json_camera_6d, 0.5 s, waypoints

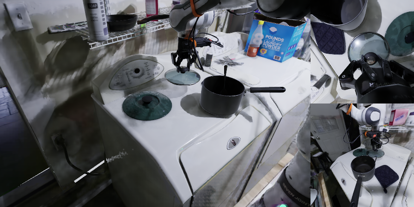R 144 -174 999, 0 82 57, -94 19 -28, 54. Camera 561, 0 -81 -58
{"arm": {"position": [0.144, -0.174, 0.999], "rotation": [0.341, 0.535, -0.773, -0.940, 0.192, -0.282], "gripper": 0.054}}

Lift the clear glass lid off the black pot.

{"arm": {"position": [0.146, -0.130, 1.024], "rotation": [0.332, 0.542, -0.772, -0.943, 0.194, -0.270], "gripper": 0.014}}
